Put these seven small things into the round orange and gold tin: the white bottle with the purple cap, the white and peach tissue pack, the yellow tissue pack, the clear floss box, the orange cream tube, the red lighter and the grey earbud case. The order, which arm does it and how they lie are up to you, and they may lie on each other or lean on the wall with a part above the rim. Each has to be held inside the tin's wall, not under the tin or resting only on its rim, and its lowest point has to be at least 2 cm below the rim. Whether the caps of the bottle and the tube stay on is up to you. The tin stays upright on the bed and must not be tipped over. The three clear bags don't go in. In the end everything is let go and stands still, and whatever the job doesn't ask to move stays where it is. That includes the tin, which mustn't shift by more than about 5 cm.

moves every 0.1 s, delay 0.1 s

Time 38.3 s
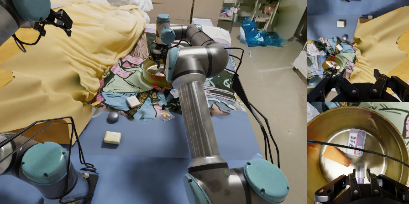C542 R516680522500600499409500542038 L419578420505588548400502507088

R500449501501500500537
R500443501501500500537
R500451500501500500537
R500460500501500500537
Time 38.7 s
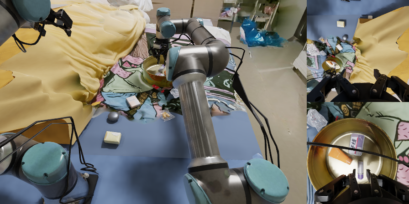C542 R516668523500600499409500542060 L419578420505588548400502507088

R500472500501500500523
R500481500500500500508
R500488500
R500491501
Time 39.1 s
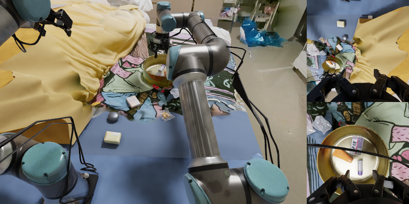C542 R516664523500600500409500542075 L419578420505588548400502507088

R500495500
R500497500
hold
hold
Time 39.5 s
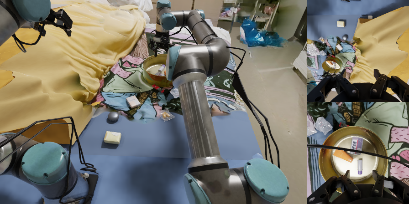C542 R516663523500600499409500542075 L419578420505588548400502507088

hold
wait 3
R498501499501499500500
R491500494501496500500
R481499486500492500500
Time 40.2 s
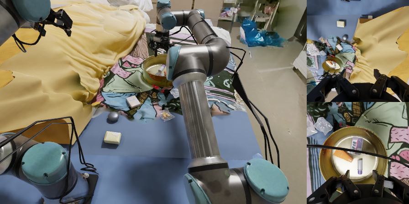C542 R516663522500600499409500542075 L419578420505588548400502507088

R468496475501487500500
R456496462500482500500
R447496449500477500500
R440496436500473500500
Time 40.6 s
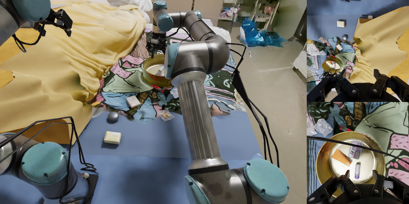C542 R508663516500600499405500531075 L419578420505588548400502507088

R436497423500470500500
R435499410501467500500
R437501400501465500500
R442503391501465500500
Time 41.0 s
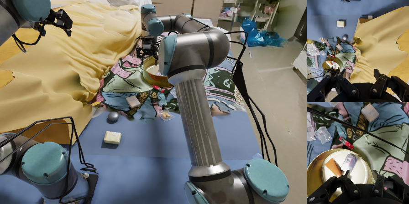C542 R493663498500600499400500506075 L419578420505588548400502507088

R449505386500465500500
R456506384500466500500
R465508386500468500500
R473508393500470500500
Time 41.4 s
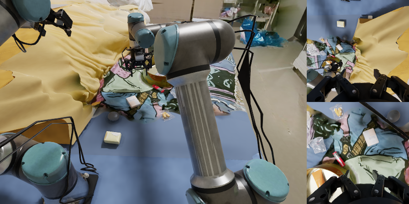C542 R480664471500600499403500478075 L419578420505588548400502507088

R480508404500474500500
R486507420501479500500
R491505441501484500500
R494503462501490500500
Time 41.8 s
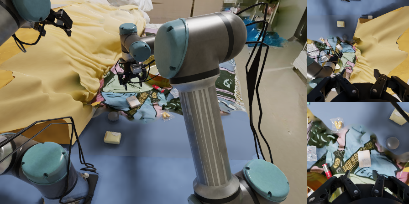C542 R476666449500600499409500458075 L419578420505588548400502507088

R497501478500494500500
R498500488500497500500
R499499494
R499499497
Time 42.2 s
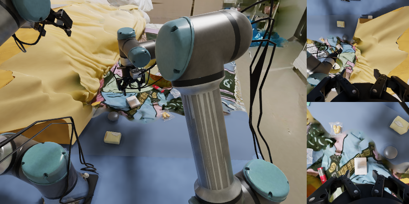C542 R475667444500600500411500454075 L419578420505588548400502507088

R499499498
R499499499
hold
hold
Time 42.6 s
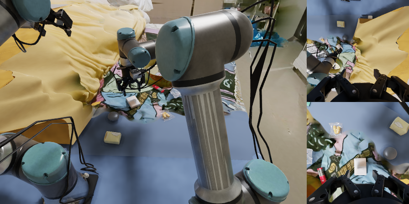C542 R475666443500600500411500454075 L419578420505588548400502507088

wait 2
R500505500
R501510499
R501515498
R502519497500499500500
R502521497
R502522497
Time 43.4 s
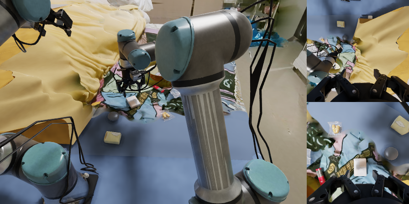C542 R475669443500600500412500453075 L419578420505588548400502507088

R502522497
R501523497
R501523498500499500500
R501523498
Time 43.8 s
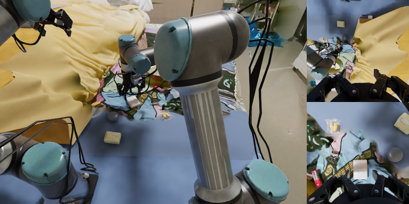C542 R476675442500600500412500453075 L419578420505588548400502507088

R501520498
R501518499
R501514499
R501510499
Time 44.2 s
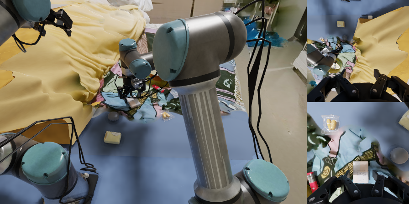C542 R476679442500600501412500452075 L419578420505588548400502507088

R501507499499500500460
R501505499499500500460
R500504500499500500460
R501503500
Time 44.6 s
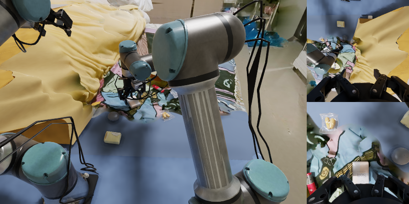C542 R476680442500600500412500452053 L419578420505588548400502507088

R501502500500500499460
R501501501500500499460
R501493501500500499460
R501486501500500500460
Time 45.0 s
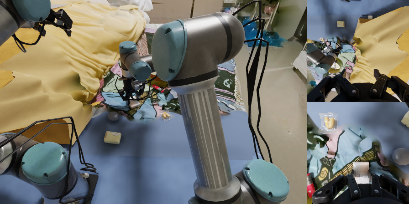C542 R476680442500600500412500452046 L419578420505588548400502507088

R506474510500505500490
R511462520500510500490
R521453537501515500490
R530449551501518500490
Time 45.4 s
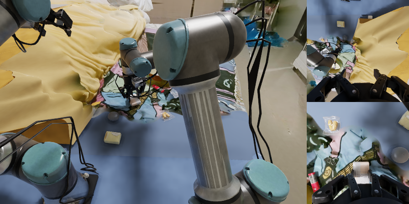C542 R479673446501600499409500458046 L419578420505588548400502507088

R537446561501519501490
R530457550501515501490
R533457553501515501490
R534456556500516500490
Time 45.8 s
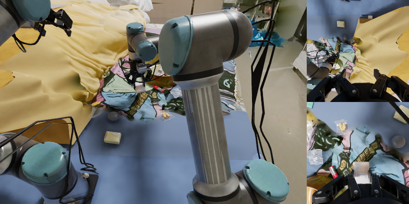C542 R486663458500600500405500470046 L419578420505588548400502507088

R538453562500518500490
R541450567500519500490
R533460553500515500490
R534459554501516500490
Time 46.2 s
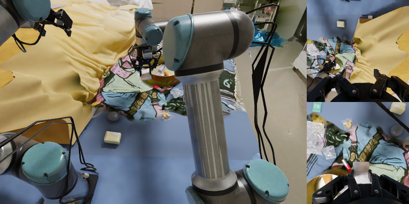C542 R495652474500600499401500485046 L419578420505588548400502507088

R531463549501516500490
R530464548501518500490
R525470540500519500490
R519476531500520500490
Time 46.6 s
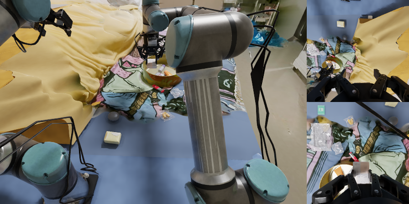C542 R502644484500600500400500497046 L419578420505588548400502507088

R512484520500516500490
R507490512500511500490
R504494506500506500490
R502496503501503500490
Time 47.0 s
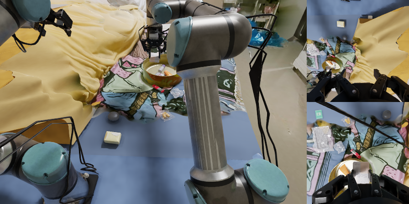C542 R505641489500600499400500510046 L419578420505588548400502507088

R501497501
R500498501
R500498501
R500498500
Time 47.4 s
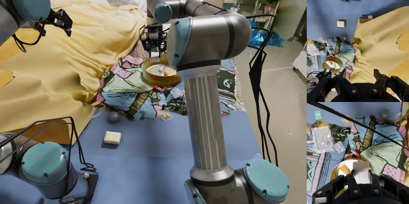C542 R505641489500600500401500511046 L419578420505588548400502507088

R500498500
hold
hold
hold
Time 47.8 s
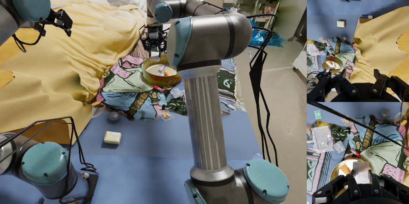C542 R505641489500600500401500511046 L419578420505588548400502507088

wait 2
R501506502499502500490
R502511504499504500490
R503516505499506500490
R504520507500508500490
R504521508500509500490
R505523508500509500490
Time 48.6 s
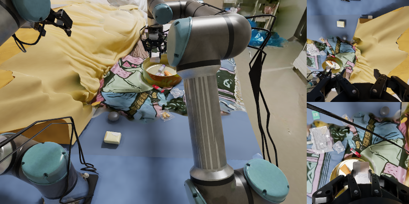C542 R506643490500600500401500516046 L419578420505588548400502507088

R505524508500509500490
R505524508500509500490
R505524508500509500490
R505524508500509500490
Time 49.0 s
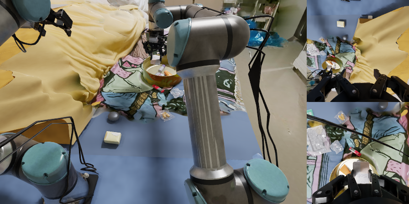C542 R507649492500600500403500523046 L419578420505588548400502507088

R506525508499509500490
R506525509499509500490
R506525509499509500490
R505524509500509500490
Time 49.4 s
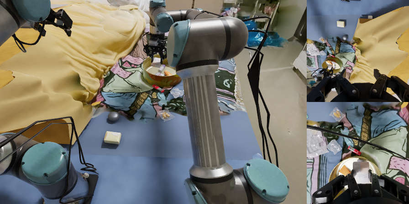C542 R508655494501600500405501531046 L419578420505588548400502507088

R505523508500509500490
R504523508500509501490
R504525507500509500490
R504525506500509500490
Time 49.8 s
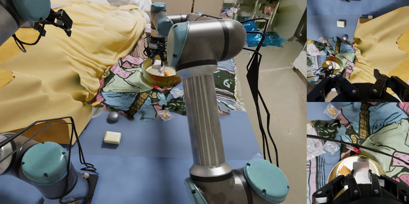C542 R509659496500600500407500537046 L419578420505588548400502507088

R503526505500506500490
R503526504500504500490
R502526503
R501526502
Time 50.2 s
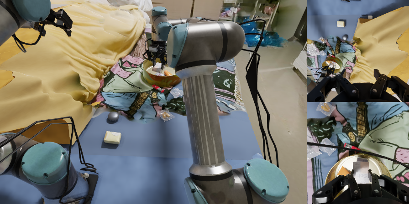C542 R510665497500600500409500541046 L419578420505588548400502507088

R501526501
R501526500
R501527500
R500527500
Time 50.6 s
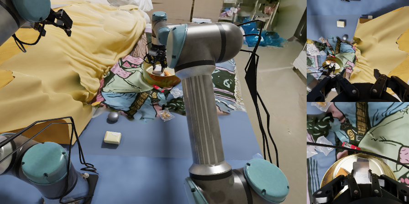C542 R510670498500600500409500542046 L419578420505588548400502507088

R500524500
R500520500
R500515500499501500520
R500511500499501500520
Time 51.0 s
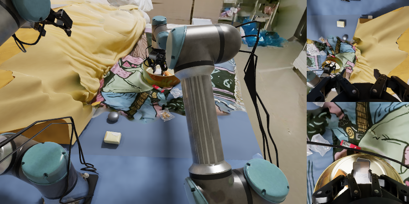C542 R510675498500600500409500542046 L419578420505588548400502507088

R500508499499501500520
R500506500500500500520
R500498500500500500516
R500492500
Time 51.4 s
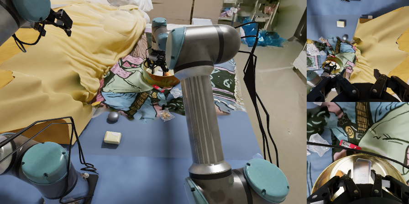C542 R510676498500600500409500542066 L419578420505588548400502507088

R500478500
R500463500
R500453501
R500449500
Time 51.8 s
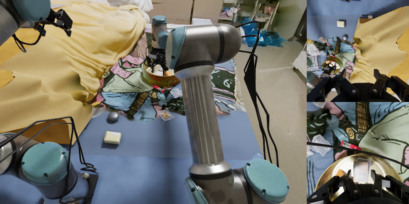C542 R510669498500600500409500542066 L419578420505588548400502507088

R500457500
R500465500
R500477500
R500486501
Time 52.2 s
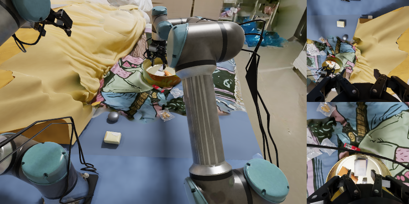C542 R510661497500600500409500542066 L419578420505588548400502507088

R500492501
R500496501
R500497501
R500498500
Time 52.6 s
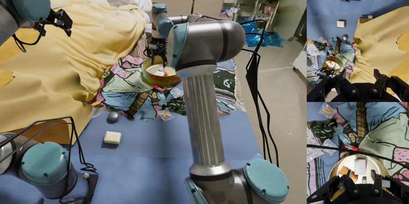C542 R510660498500600500409500542066 L419578420505588548400502507088

hold
hold
hold
hold
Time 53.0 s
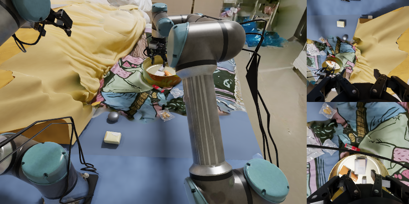C542 R510659498500600500409500542066 L419578420505588548400502507088

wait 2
R498501499
R494501495500502500500
R487502489500505500500
R478502481500508500500
R468503472500511500500
R459503463500514500500
R452504454500517500500
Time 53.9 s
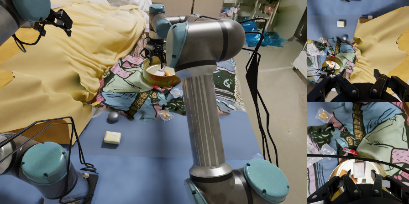C542 R503660491500600500414500550066 L419578420505588548400502507088

R446505445500520500500
R442505437500522500500
R439506428500524500500
R438507420500526500500
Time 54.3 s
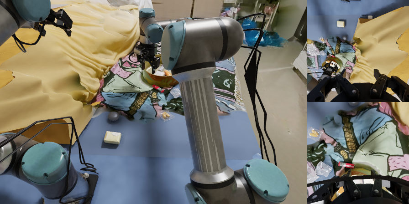C542 R490661477500600500424500565066 L419578420505588548400502507088

R438508413500528500500
R440509407500529500500
R443510402500530500500
R447511398500531500500
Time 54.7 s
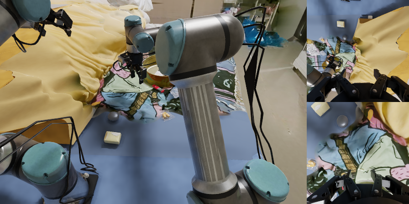C542 R476663456501600500442500581066 L419578420505588548400502507088

R452511395500531500500
R457512393500531501500
R463512393500531501500
R470512394500530500500
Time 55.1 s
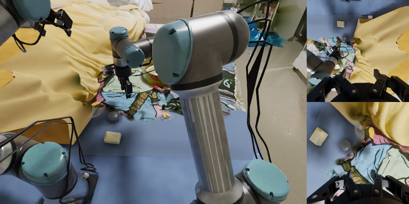C542 R466665434500600500462500592066 L419578420505588548400502507088

R476512397500529500500
R481512401500528500500
R487512407500526500500
R491511414500524500500
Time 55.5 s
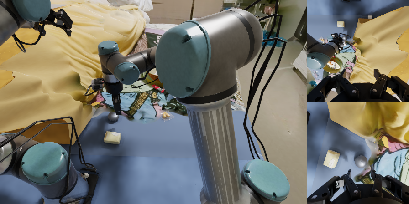C542 R460668407500600500488500599066 L419578420505588548400502507088

R495511422500521500500
R497509431500519500500
R499508442500516500500
R500507453500513500500
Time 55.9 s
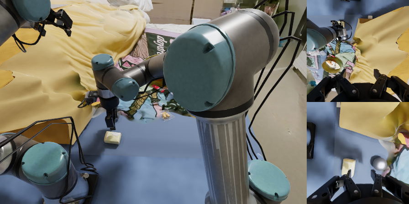C542 R459670392500600500503500600066 L419578420505588548400502507088

R501505466500509500500
R500504478500505500500
R500502487
R500501493
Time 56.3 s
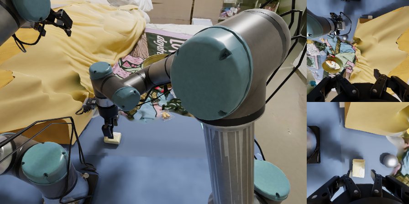C542 R460671384500600500510500599066 L419578420505588548400502507088

R500501496
R500501498
R499501498
hold
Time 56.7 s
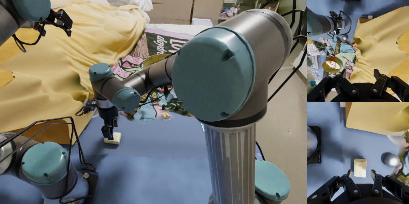C542 R460671383500600500511500599066 L419578420505588548400502507088

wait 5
R499505501500501500500
R498511501500502500500
R497515501500503500500
R496519500500504500500
